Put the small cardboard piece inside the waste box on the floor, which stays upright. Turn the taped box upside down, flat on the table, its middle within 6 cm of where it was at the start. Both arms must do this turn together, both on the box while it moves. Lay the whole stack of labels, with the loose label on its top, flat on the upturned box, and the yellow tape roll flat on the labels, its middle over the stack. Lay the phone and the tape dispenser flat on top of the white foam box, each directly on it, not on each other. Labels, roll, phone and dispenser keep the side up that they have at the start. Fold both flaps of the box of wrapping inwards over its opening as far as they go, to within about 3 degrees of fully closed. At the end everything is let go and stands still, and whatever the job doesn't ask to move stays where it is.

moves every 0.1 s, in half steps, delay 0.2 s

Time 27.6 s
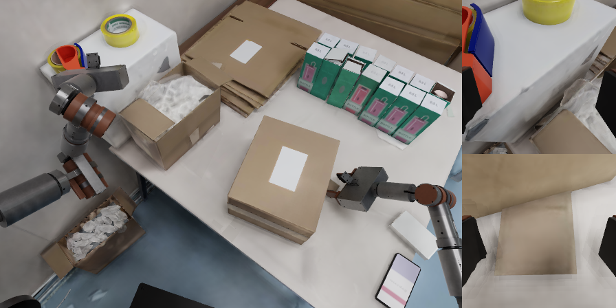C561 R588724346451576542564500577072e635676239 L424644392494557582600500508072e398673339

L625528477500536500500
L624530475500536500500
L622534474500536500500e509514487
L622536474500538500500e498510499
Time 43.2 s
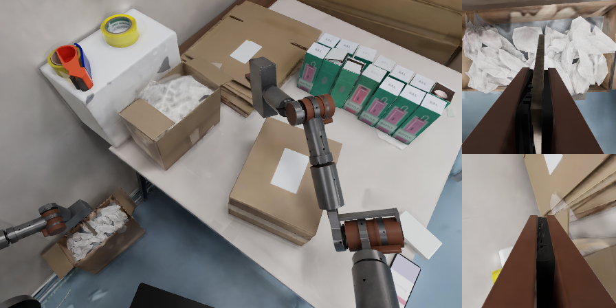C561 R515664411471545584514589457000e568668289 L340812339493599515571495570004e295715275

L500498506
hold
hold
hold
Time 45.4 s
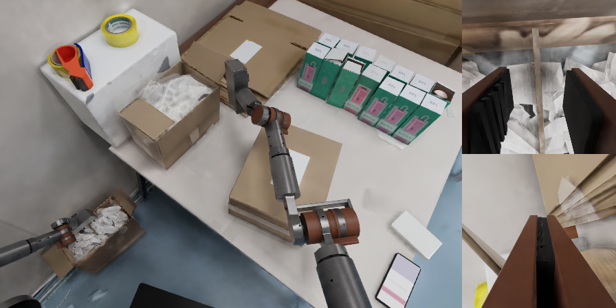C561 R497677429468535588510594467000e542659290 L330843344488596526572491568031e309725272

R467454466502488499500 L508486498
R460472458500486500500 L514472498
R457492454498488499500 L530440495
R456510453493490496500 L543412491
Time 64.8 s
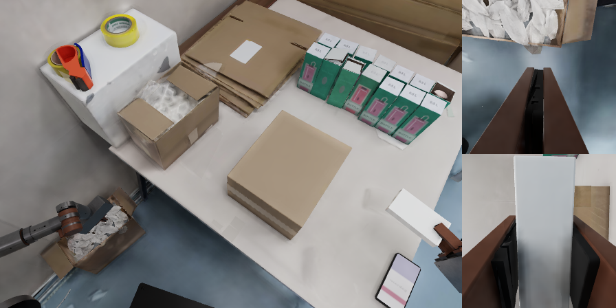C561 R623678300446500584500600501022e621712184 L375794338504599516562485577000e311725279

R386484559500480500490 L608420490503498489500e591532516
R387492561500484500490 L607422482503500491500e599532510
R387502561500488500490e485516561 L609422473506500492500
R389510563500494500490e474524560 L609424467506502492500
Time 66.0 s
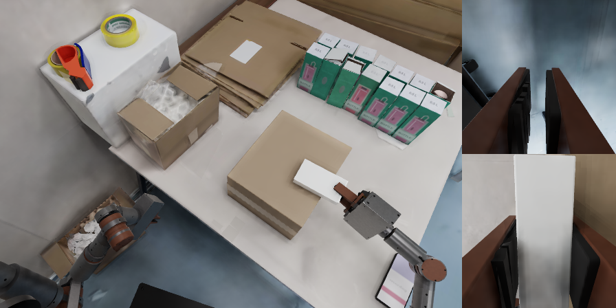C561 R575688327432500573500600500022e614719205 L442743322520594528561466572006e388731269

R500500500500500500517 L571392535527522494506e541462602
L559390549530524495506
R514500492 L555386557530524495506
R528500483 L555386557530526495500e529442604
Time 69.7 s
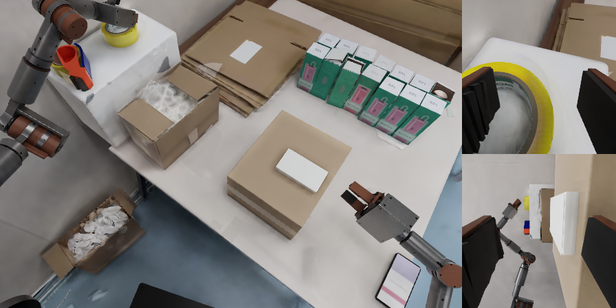C561 R582680322431500573500600501050e616717202 L423644450529562573593500462049e364653355

R580528426 L499542498
R588532417500504500500 L500532500e507530494
R594532415498506501500e485504444 L500518500500500500460e511520495
R590534412498506501500e487502452 L500504500500500500460
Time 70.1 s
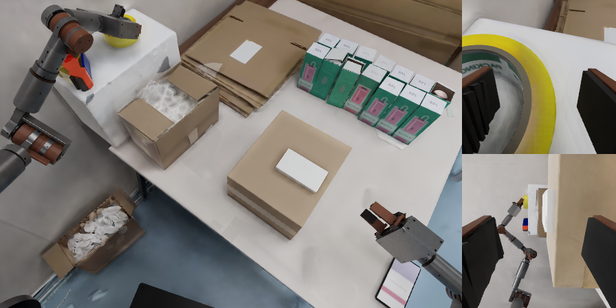C561 R596685309432500573501600501050e616717192 L422652450529562573593500463049e363659354

R594532415 L500502500500500500471
R591532414 L502500499500500500478
R591534414498506501495 L500500500500500500478
R592532416500506500495 L500500500500500500478
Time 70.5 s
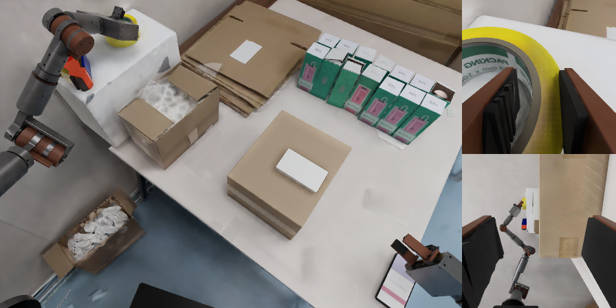C561 R618693287434499575500600501050e615716181 L422653450529561573593501463022e364661354

R588538417 L500484500
R586546420498504501500 L502470499
R564578443e517480487 L500464500
R538608466e510492505 L500464500
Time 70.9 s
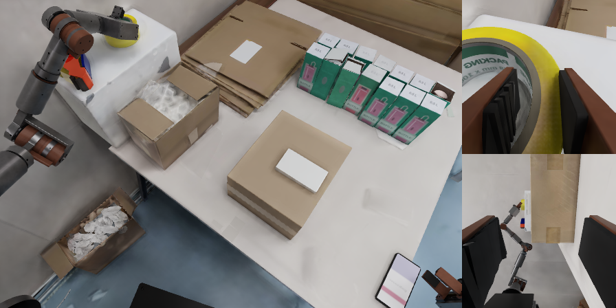C561 R637701269436499577500600501046e618713176 L422651450529562573593500463022e365659354

R520608483 L500478500e516488499
R511602495 L500494500e514502498
R504568499
R502538501
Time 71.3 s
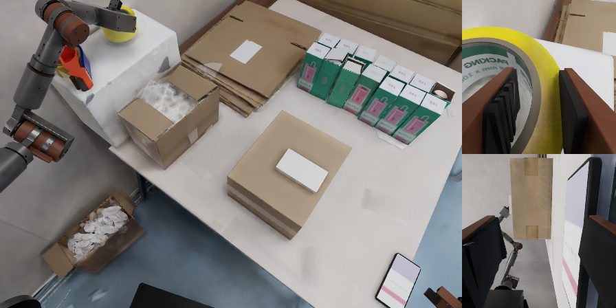C561 R643724264437500577501600501046e620711178 L422646450529562573593500463022e367656354

R502518501
R501504502
hold
hold
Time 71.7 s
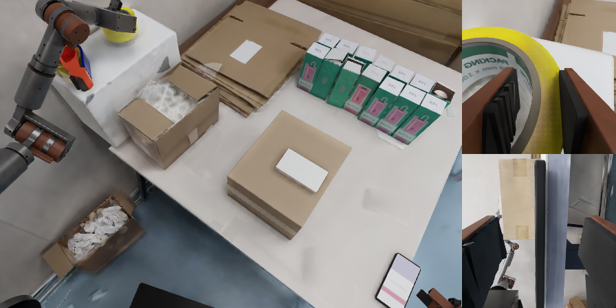C561 R643729264437499577500600501046e620712181 L422646450529562573593500463022e367656354

hold
R491500511 L514500490500504500490
R482500522 L525500480500508500490
R474498531 L555502460500516500490
R469498536 L581504442500524500490
R474500531 L596506429500528500490
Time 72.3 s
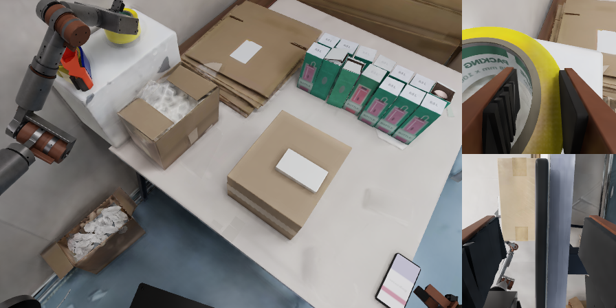C561 R640729268437500577501600501046e618714181 L428646446533562571590501457022e369657354

R478500523 L604506423500530500490
R487500512500500500460 L605510418498532501490
R497500503500500500460 L602510415498530501490e553522482
R500500500500500500475 L599512414500526500490e558526478
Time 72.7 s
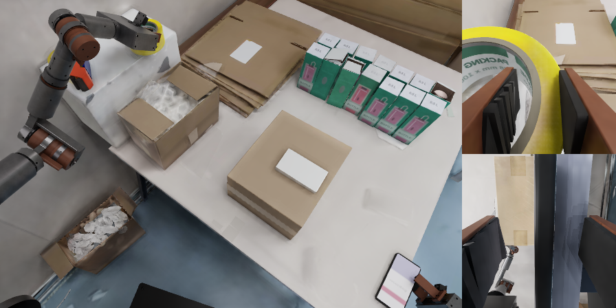C561 R636729273437500577501600501036e616716182 L447647431547562563580501440022e375660352

R500500500500500500490 L602516409499526498490
R500500500500500500490 L596518408500524500490
R500500500500500500490 L596520408500522500490
L596520408500522500490
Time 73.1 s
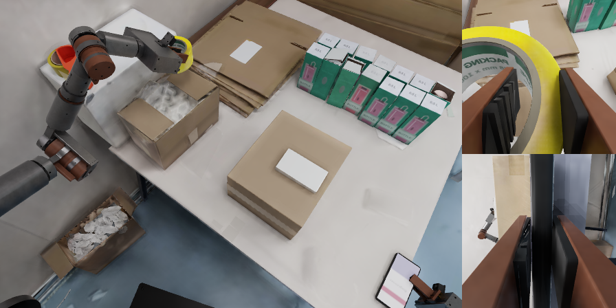C561 R635729273436500577501600500011e615716182 L469650412559562552566500425022e386665348

L593520407500522500490
R502486499 L593520405498522501490
R500472500 L593520407498522501490
R500450500 L593520407500522500490
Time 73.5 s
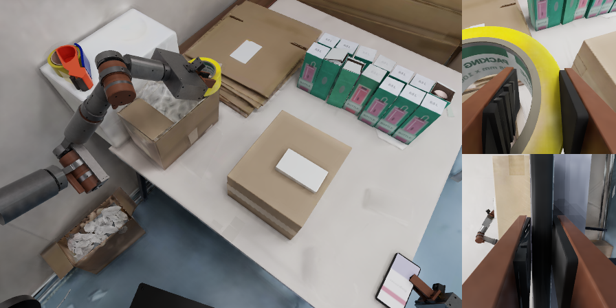C561 R635728273436500577501600500011e615716181 L492654390567562540551500414022e397668341

R499432498 L593520405500522500490
R499446498 L593520407500522500490
R499466498 L593520407500522500490
R499484498 L593520405500522500490e534482481
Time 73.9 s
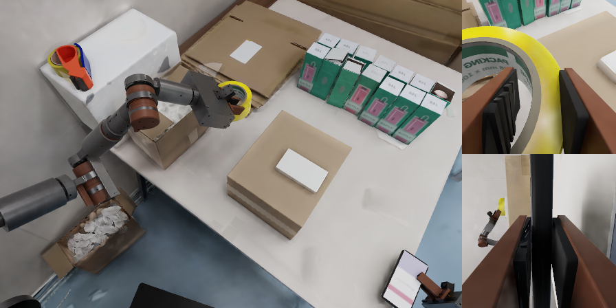C561 R635718273436500577500600500011e616715178 L510658372573562530538500407022e406669336

R502496499 L593520405500522500490e531472484
L580520417501520502490
L573518424501518502490
L553512446498512501490
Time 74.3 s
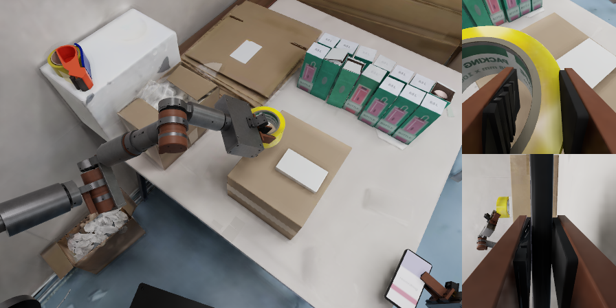C561 R635715273436500577501600501011e616714177 L532662350577562515520500402023e415665330

L532506467500508500490e505474503
L514502483e495478512
hold
hold
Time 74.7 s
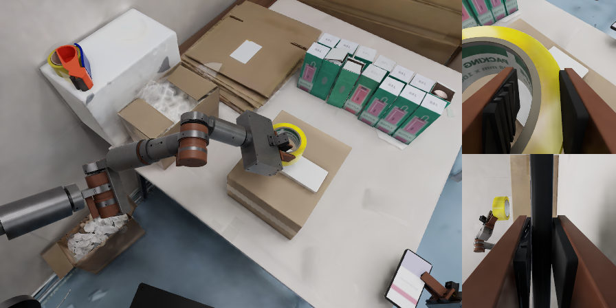C561 R635715273436500577501600500011e616714177 L541664341578562510513499401023e419662327

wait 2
L512504492498504501490
L526506482498506501490
L548512465500512500490
L566516449500520500490e529452479
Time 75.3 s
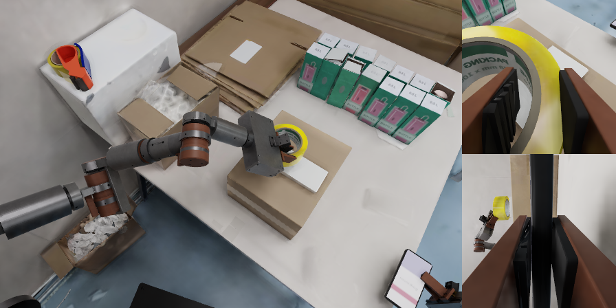C561 R635715273436500577501600500011e616714177 L543665340578562508511499401023e421659327

L550528460501514502490e516458491
L528538477501508502490
R499486504 L513534488
R498472507 L502530499
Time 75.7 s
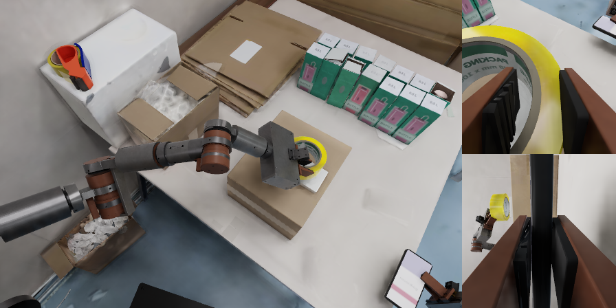C561 R635715273436500577501600500011e617714177 L554670331579562499500499400023e425654324

R496438516 L500516500500500500524
R495410525 L500506500500500500524
R477402542 L500500500500500500515
R462402560
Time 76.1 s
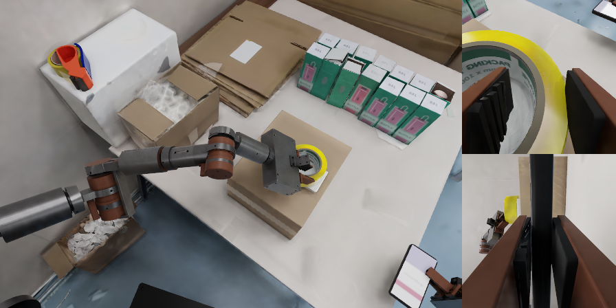C561 R635705276437500577500600500011e618713177 L555674330579562498499499400039e425655323

R444408569e522486516 L500484500501500496500
R435418576e522486525 L500470500502498491500
R436424578 L487452504507498488500
R432424579 L473440506514498483500
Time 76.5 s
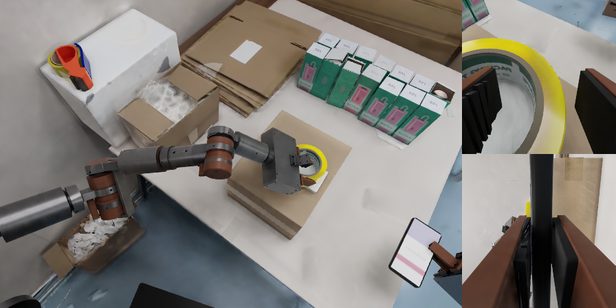C561 R624682292437500578500600500011e623709182 L555670330581559499499500400046e423656325

R432426579 L437452513534502490500
R428430580 L404474521553502496500
R422438580502500499490 L384472525561502496500e428556545
R417442579e522478565 L373470524566504497500e427562537
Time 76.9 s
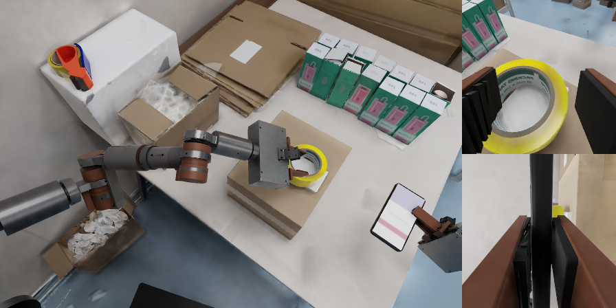C561 R612668307437500578500600500011e628706190 L545660332585551510500520402046e415660332

R411452579500502500490e520476567 L385470520560504497500
R407458580502504499490 L394474522556502498500
R400470576501504498490 L414480520556502498500e447548512
R397478575499504498490 L430488519554502500500e460562498
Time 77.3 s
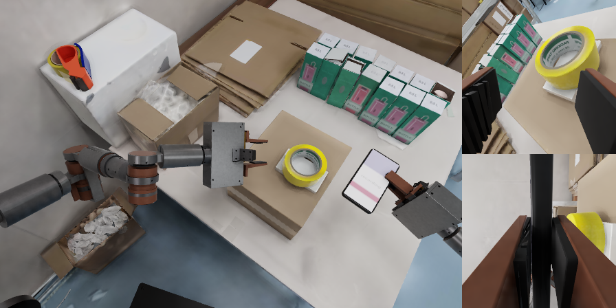C561 R591656328439499580499600501010e634698205 L517652338587537532499567426046e398671341

R395480575501504498490 L466490510560502499500
R392488572499504498490e492474592 L493496511568504496500
R392488572499506498490e471492603 L505500511564504497500e478556484
R395482574504506499490 L509502510558502499500e487566472
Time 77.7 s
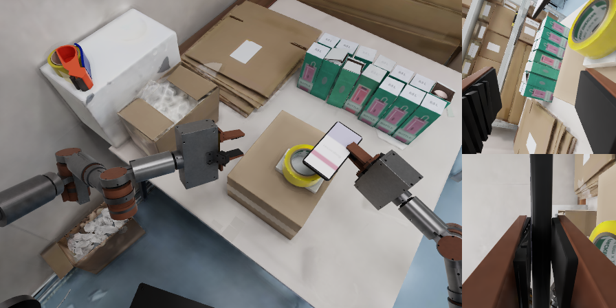C561 R569653344443501582500600499011e635691222 L508648341589516544500594466046e389680342

R403482567504504499490 L508506506539500499500
R410484561502504499490 L505506503523500499500
R435486541 L502502501511500501500e505536475
R459488523 Le514546464
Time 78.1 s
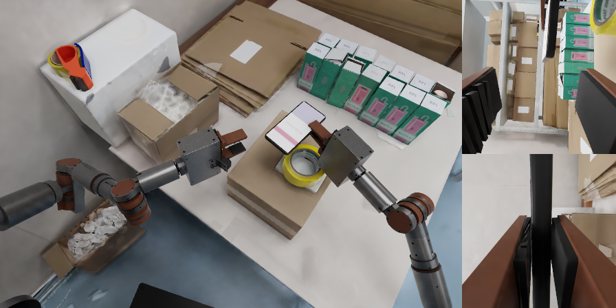C561 R549651359447501585500600499011e626692241 L510649342589500546500600499046e386689339

R483494512
R497498503
hold
hold
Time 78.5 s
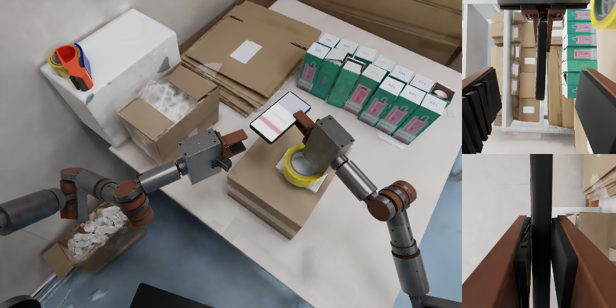C561 R544650362447500585500600500011e620694248 L510649343589501546499600500046e387693336

L508502506
L518502511
L535500521e531522470
L551500531e542524460
L549500525
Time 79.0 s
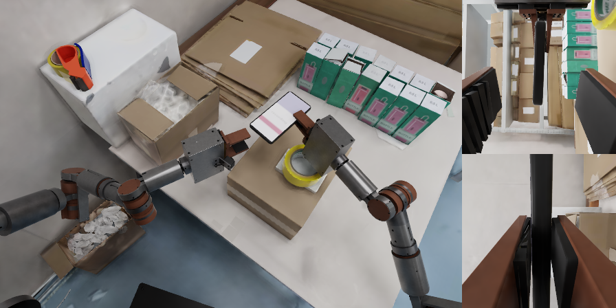C561 R544650362447500585500600500011e620694248 L513649345589500546499600501046e388693335

L545500524
L532498517e526502482
L523500514e523508478
L512500505498500499460
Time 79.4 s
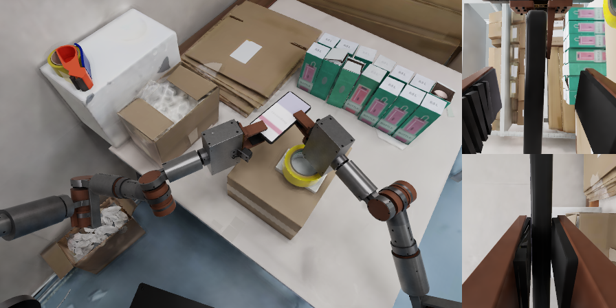C561 R544650362447500585500600500011e620694248 L523650350589501546499600501046e395695330

L502500501498500499460
L500500500500500500474
L500500500500500500489
L500500500498500499490
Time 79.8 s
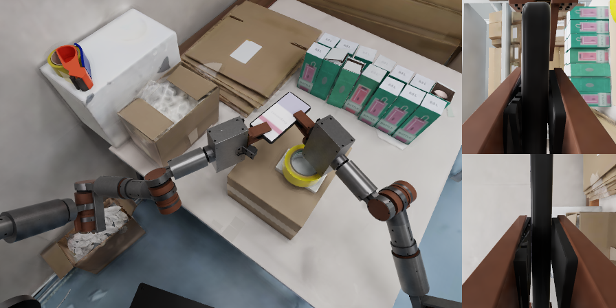C561 R544650362447500585499600499011e620694248 L525649351589500546499600501011e398695328

L500500500498500499490
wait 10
R500500500500502500530
R500500500500502500530
R500500500499500502516 L500500500505500503490
hold
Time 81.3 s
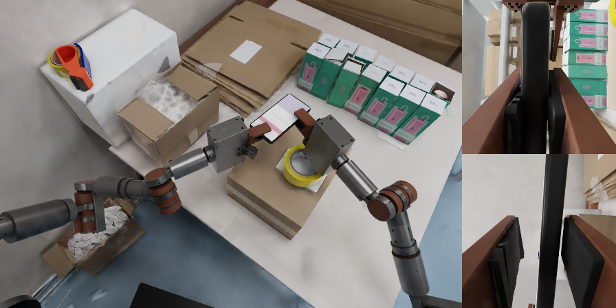C561 R544649362448500585501600501032e620694248 L525650351589501546500600497011e398695328

hold
hold
hold
hold
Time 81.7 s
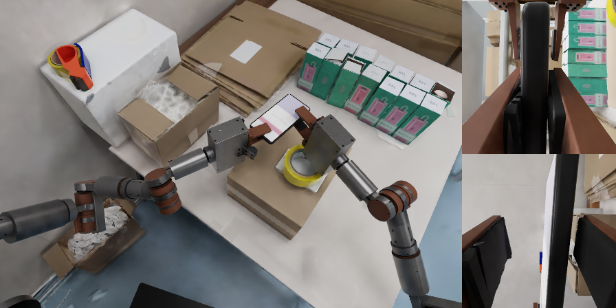C561 R544649362448499585500600501040e620694248 L525651352589501546499600499011e398696328

R507500489
R514500477
R532500455500500500512 L489500512500492500490
R545502436500500500512 L475500522500484500490
R575500457499494498523 L449500545500466500490
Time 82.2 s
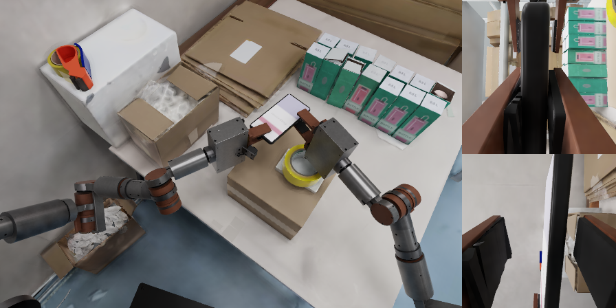C561 R547648357447499585500600501049e625692243 L524650353588501548499600499011e399696326

R596494479498486499520 L424500565498450501490
R612488504498484499505 L410502575498440499490
R617482519498480501500e493510511 L403502581498434499490
R605482523499482502500e483510532 L400502583496436499490
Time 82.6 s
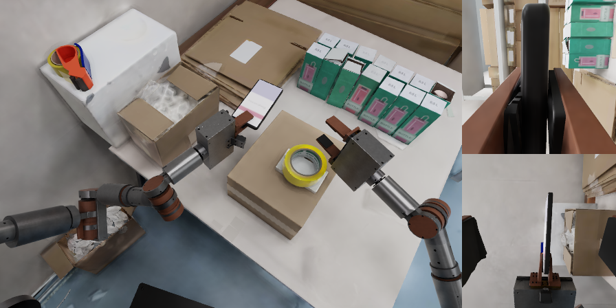C561 R563647350441500581501600501072e635686232 L511650364570501572499600499011e402698323

R591482518501484502500 L397500581498438501490e521466513
R562484513501490502500 L396502577498440501490e511458528
R541486511501496502500 L393500576500442500490
R516494504 L393500574500446500490
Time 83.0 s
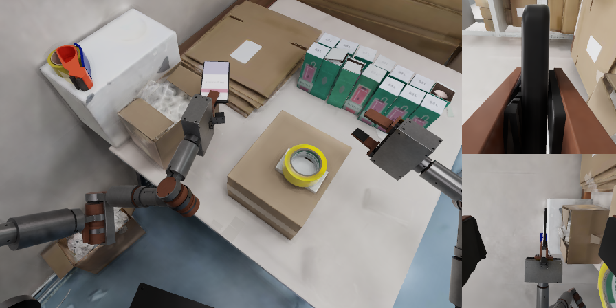C561 R584644354431500572500600500072e633686236 L488651382527503596501600496011e407695320

R505498503 L388504573498448501490
L387502568500450500490e484456543
L386504566500454500490e476454551
L384502566500456500490
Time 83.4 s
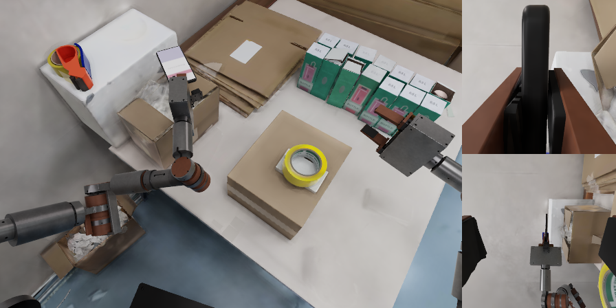C561 R587642355429500571500600500072e633684238 L464652398486504599502600496011e408689325

L384504564498456501490
L398508556498462501490
L414508547500468500490e481468529
L448522528500480500490e483484520
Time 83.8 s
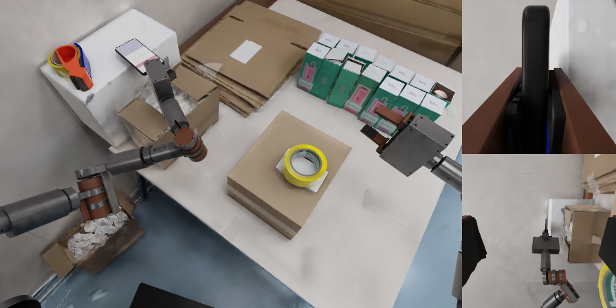C561 R587642355429500571500600500072e633684238 L439653412454505589503600496011e404681333

L476534511500492500490
L490536503
L498530501
L500520500500498500532
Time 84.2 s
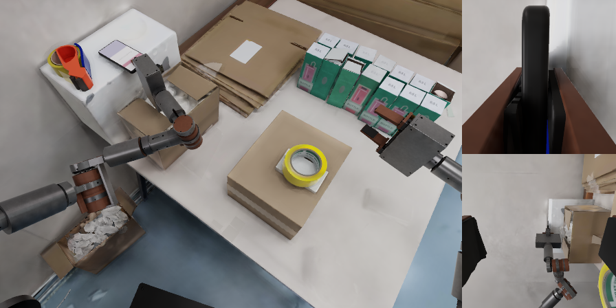C561 R587642355429500571500600500072e633684238 L429659417443505582504600496011e401679335

L500512500500498500532
L512506492500500500518
L524502482e512488498
L536498473e522482496
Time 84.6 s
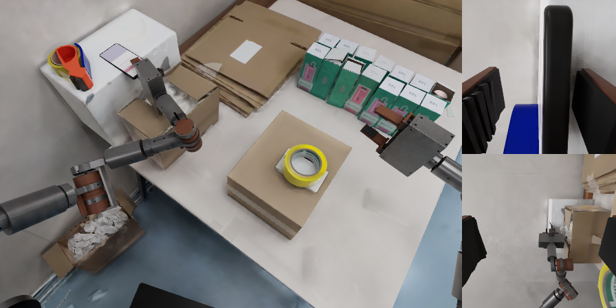C561 R587642355429500571500600501072e633684238 L429662417442505582503600497042e402680334

L543494468
L526478482
L505462496
L483474513
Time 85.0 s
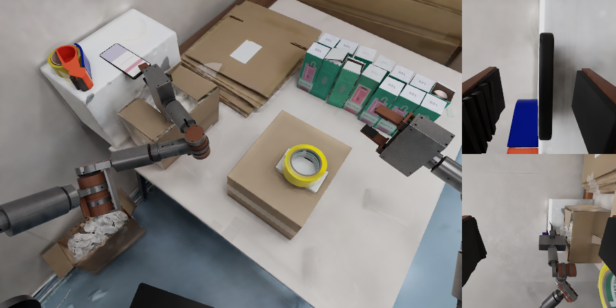C561 R587642355429500571500600501072e633684238 L436661411442504582503600497042e406678333

L466492527
L461500529
L459502529
L466502525
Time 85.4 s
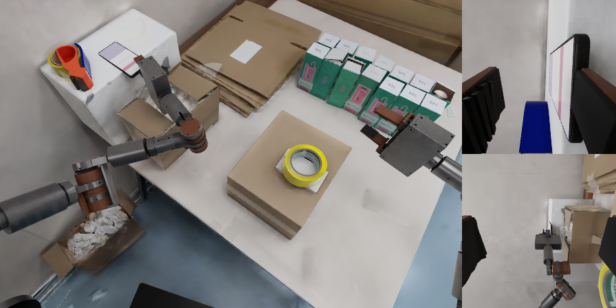C561 R587642355429500571500600501072e633684238 L431656415442504582503600497042e403676336

L471502521
L492496507
L510490491
L530478476500500500530
